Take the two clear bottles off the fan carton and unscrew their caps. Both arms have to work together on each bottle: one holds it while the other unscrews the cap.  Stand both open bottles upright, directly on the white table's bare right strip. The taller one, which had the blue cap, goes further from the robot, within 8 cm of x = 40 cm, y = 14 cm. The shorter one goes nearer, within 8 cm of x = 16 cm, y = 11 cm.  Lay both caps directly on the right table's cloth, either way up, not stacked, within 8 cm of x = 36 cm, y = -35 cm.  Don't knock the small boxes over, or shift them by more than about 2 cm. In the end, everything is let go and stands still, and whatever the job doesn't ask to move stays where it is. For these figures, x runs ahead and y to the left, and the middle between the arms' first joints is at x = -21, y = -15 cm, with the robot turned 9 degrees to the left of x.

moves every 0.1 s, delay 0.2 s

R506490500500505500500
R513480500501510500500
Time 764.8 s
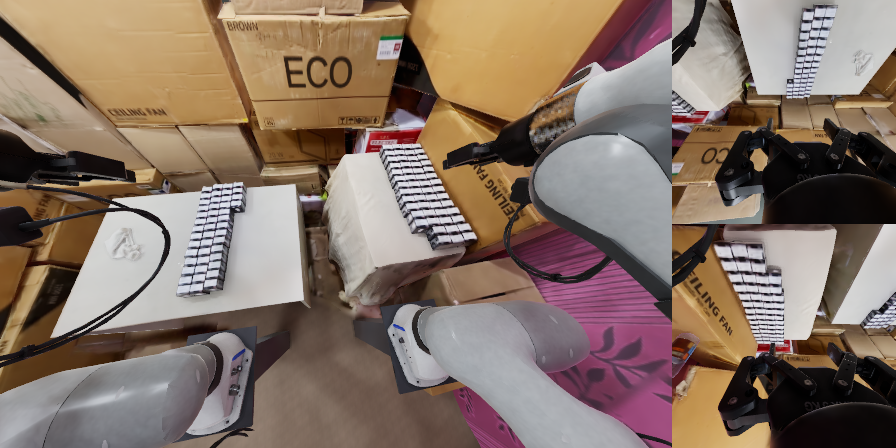C562 R581578334494588547401502484088e587534183 L405575310495587549401501488087e437536162

R521468500500515499500
R524464500500518499500
R527462501500519499500
R529464501500519499500
R532468500500518500500
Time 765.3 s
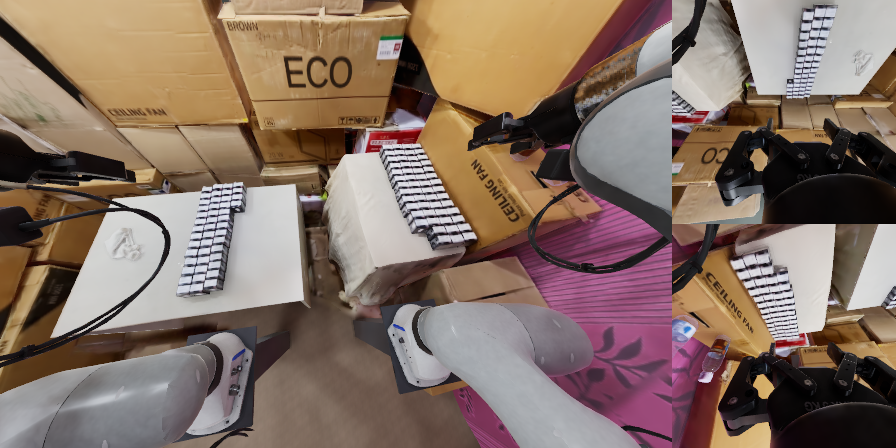C562 R592561334507587549401501512088e579532185 L405575310495587549401501488087e437536162

R533469501500518500500
R536472501500519499500
R537473502500519499500
R535479502500517499500
R533483501500515500500
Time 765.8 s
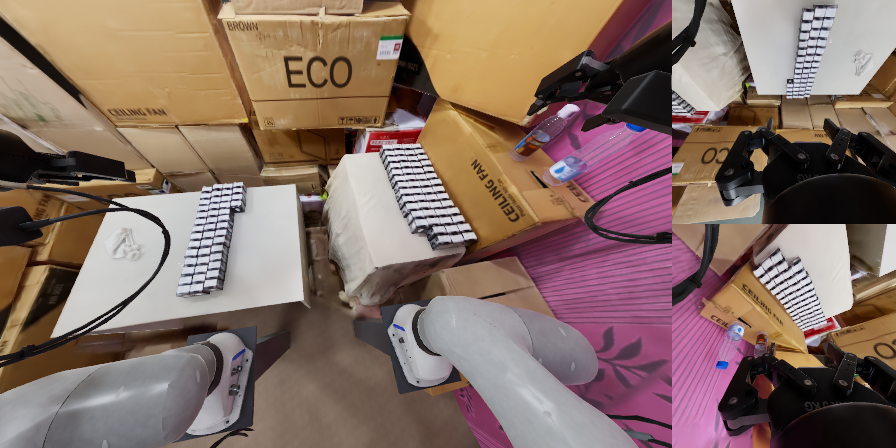C562 R610545334524586544411501546088e569526193 L405575310495587549401501488087e437536162

R526488501500512500500
R526489501500511500500
R526490501500512499500
R525491501500510499500
R516494502500507500500
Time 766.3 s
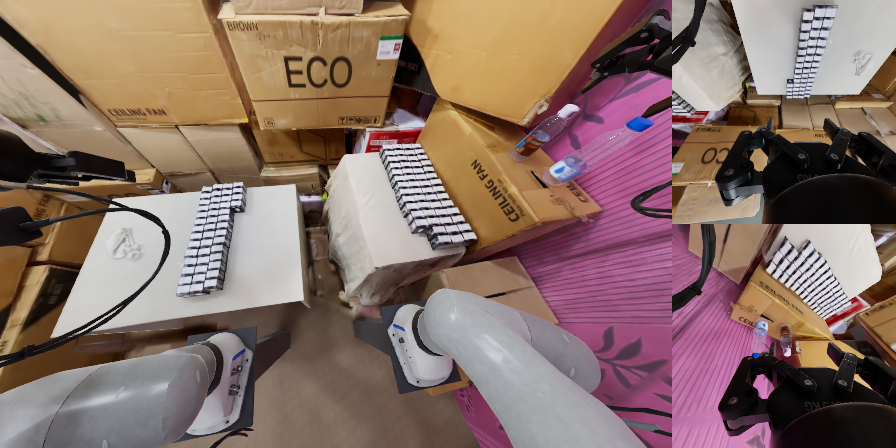C562 R626538335534586538425500566088e565521201 L405575310495587549401501488087e437536162

R513495500500506500500
R512496500500505500500
R511496500500505500500
R509497501500504500500
R508498501500503499500
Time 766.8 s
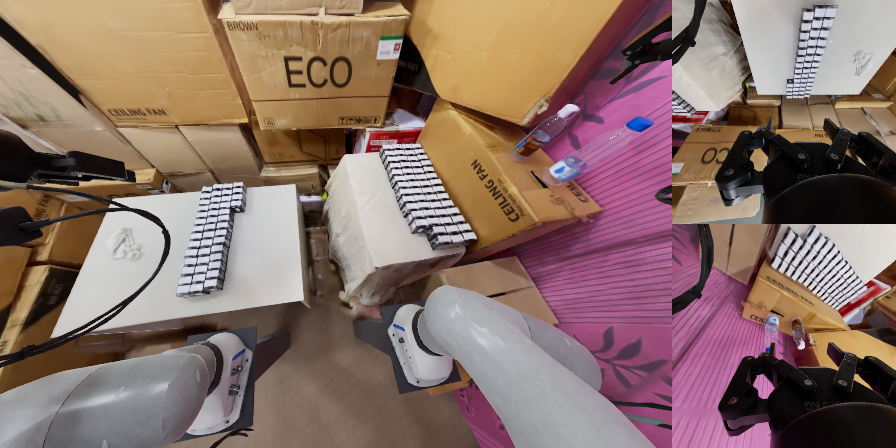C562 R633536335538586535433499574088e564518206 L405575310495587549401501488087e437536162

R507498500500503499500
R507498500500503500500
R507497501500503500500
R506498501
R503499501
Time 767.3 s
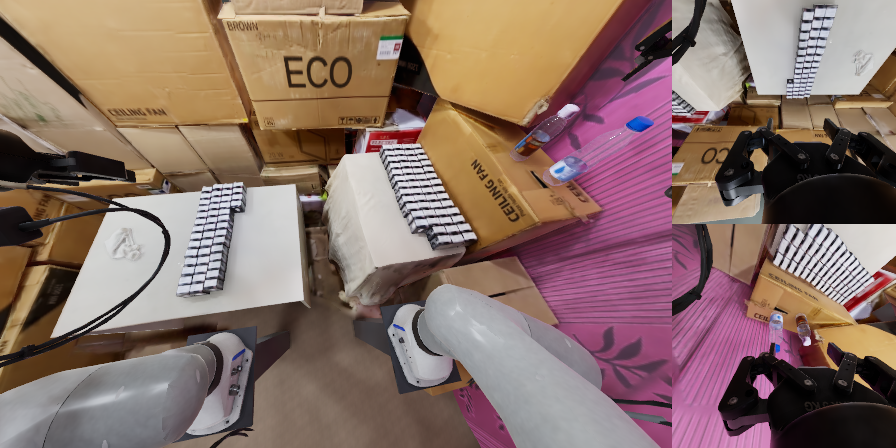C562 R637534335540586533437499578088e564517209 L405575310495587549401501488087e437536162

hold
hold
hold
R510501503498504503469
R520502506496507506469
R531501512494509510472
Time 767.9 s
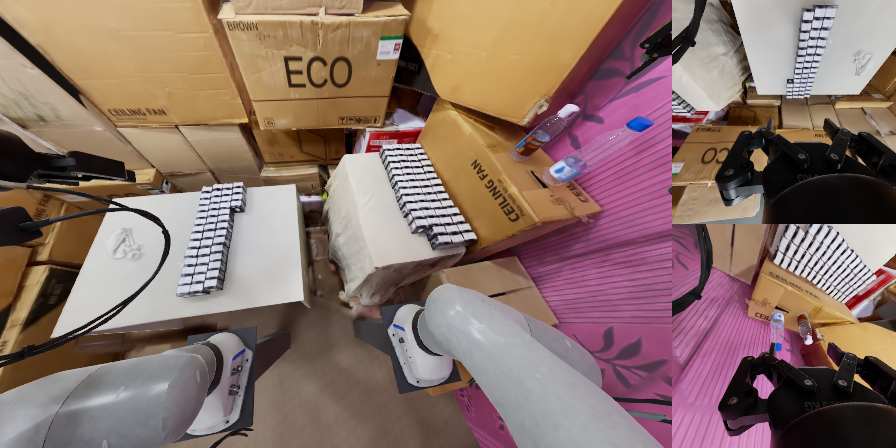C562 R639534335540586531439499579085e565515213 L405575310495587549401501488087e437536162

R532500513495509511482
R519498507497506507492
R518498507497506506500
R523500507496508508500
R522500508496506507500
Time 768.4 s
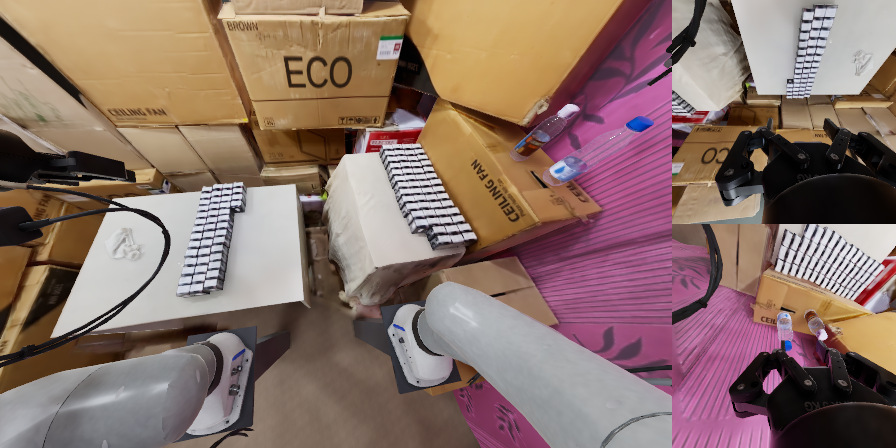C562 R652535339531593519452498588056e574509230 L405575310495587549401501488087e437536162

R523502511496506508500
R520499507496508509500
R520499506497506507500
R518506509497505506500
R510507505498505505500
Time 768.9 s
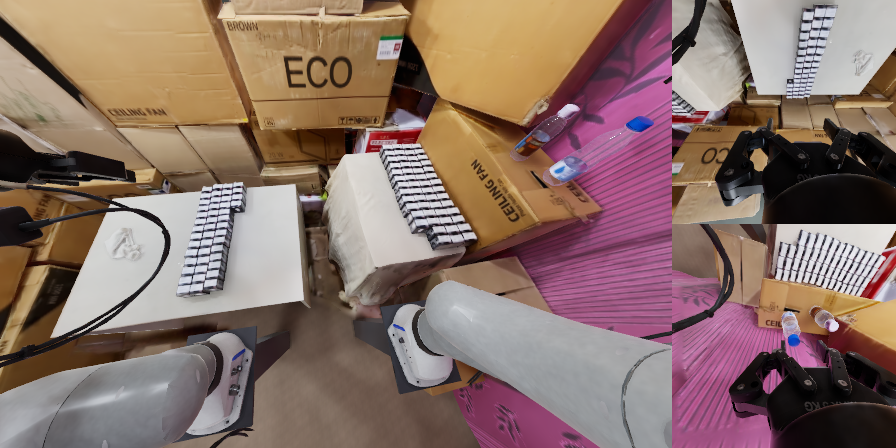C562 R666537344518598508464499593056e584507245 L405575310495587549401501488087e437536162

R514506504497505506500
R514507505498504505500
R506507504498504504500
R501505501499503503500
R500506500499502503500
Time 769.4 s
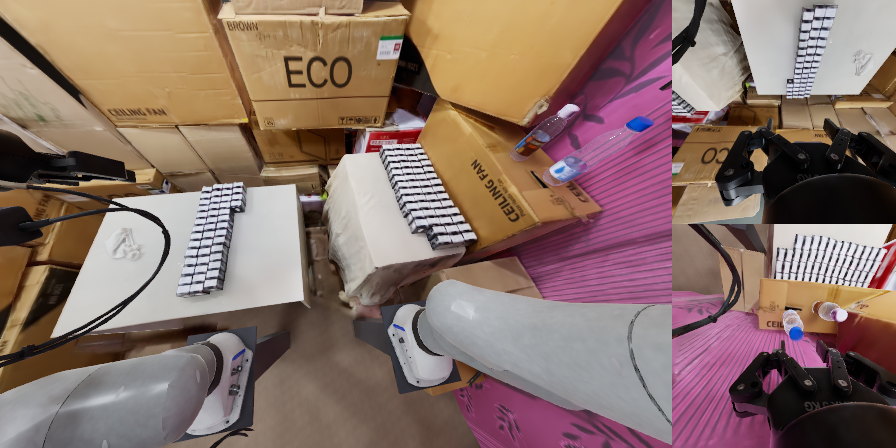C562 R671541346510599503473500596056e591508256 L405575310495587549401501488087e437536162

R502507501499502502500
R502507501499502502500
R501506502499502502500
R501504501499502502500
R501502501
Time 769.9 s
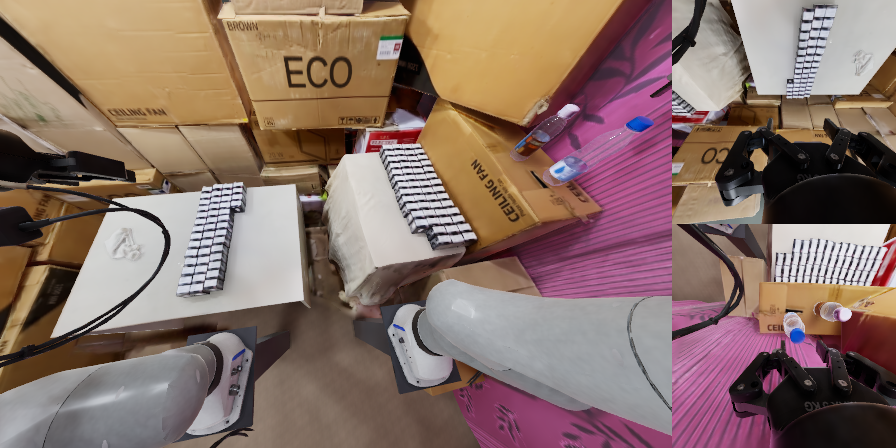C562 R672545346507600500476501597056e593509258 L405575310495587549401501488087e437536162

hold
hold
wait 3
R499508499
R499514498501500501500
R500513499
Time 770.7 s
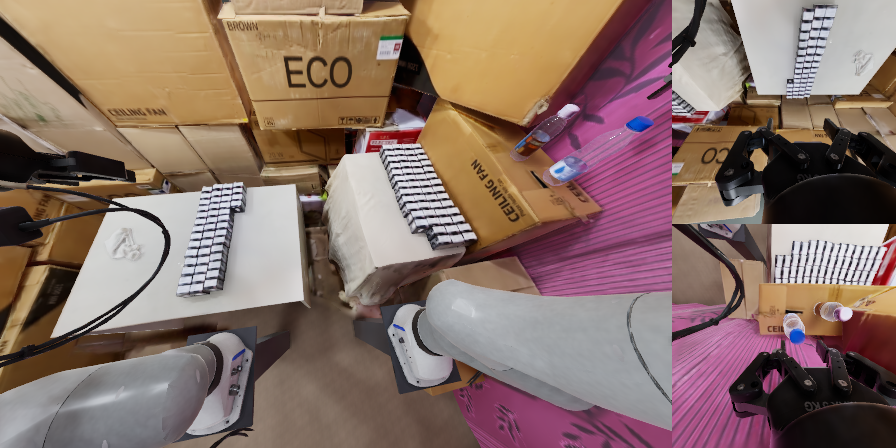C562 R672546346506600500477502597056e593509259 L405575310495587549401501488087e437536162

R500509499
R500508500
R500509500
R500508500
R500505500
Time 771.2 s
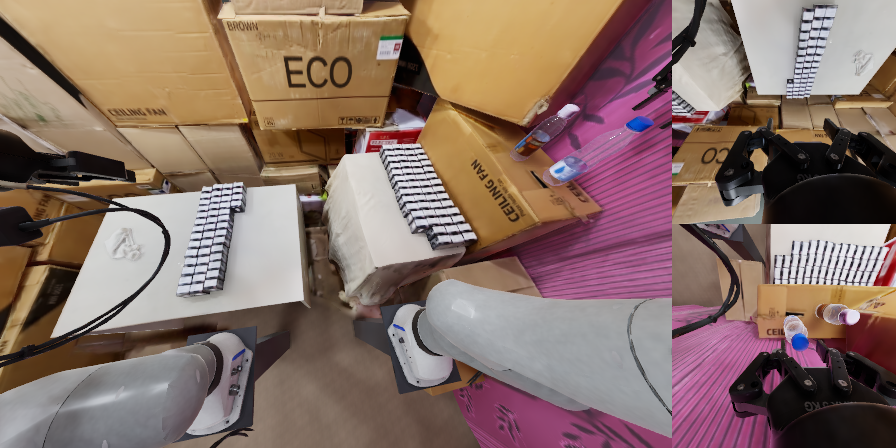C562 R672552346505600500477501597056e592508257 L405575310495587549401501488087e437536162

R501506500
R501507501
R501507500
R500503500501500500460
R500501500501500500460
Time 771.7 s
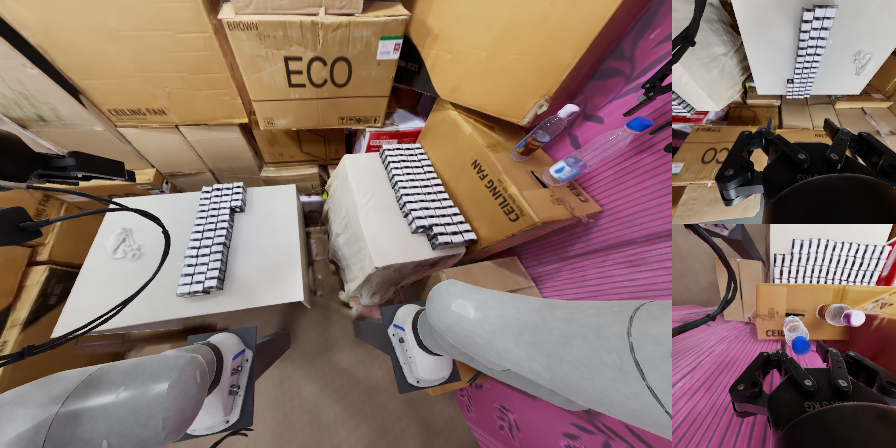C562 R672555346504600501477500597056e592508256 L405575310495587549401501488087e437536162

R500500500501500500460
R501501500500500499460
R501501500500500499468
R501501500500500500469
R500501500500500500469
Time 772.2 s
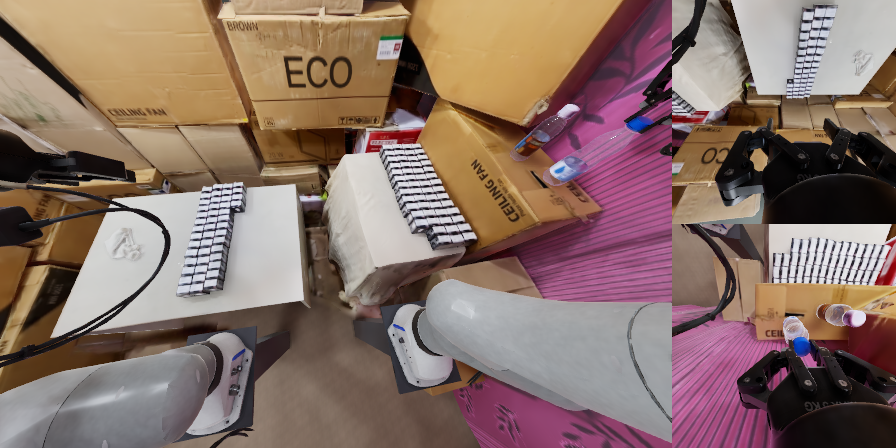C562 R672555346505600502477500597031e592508255 L405575310495587549401501488087e436536162

R500500500500500500469
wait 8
R500489500 L510504504501504499500
R500477500 L520509507502508498500
R486475500 L529514511503510497500
R474482501 L530514511504511497500
R467488502 L531514511504512498500
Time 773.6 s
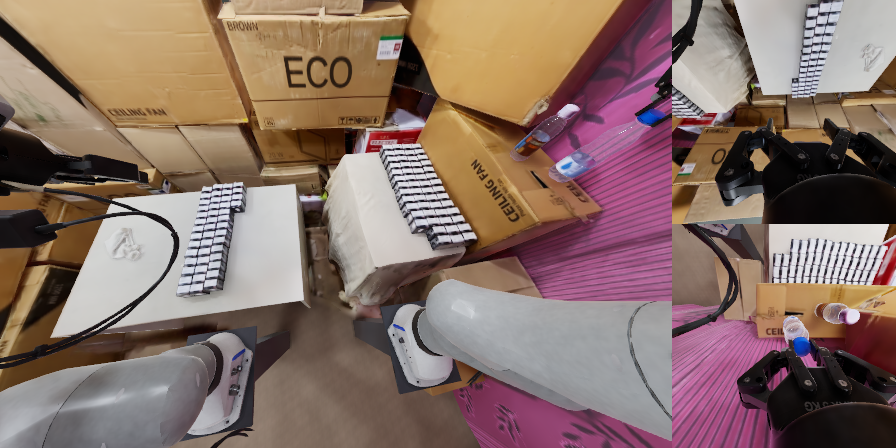C562 R670548345505600502477500597031e591508255 L412578312501586551400503498087e432535162

R467492500500496500490 L530514510503512497500
R466497499500493500490 L530514511503511497500
R465501500500492500490 L529513512503511497500
R479499500500495500490 L519509508502507498500
R479499499500494500490 L518509508502507498500
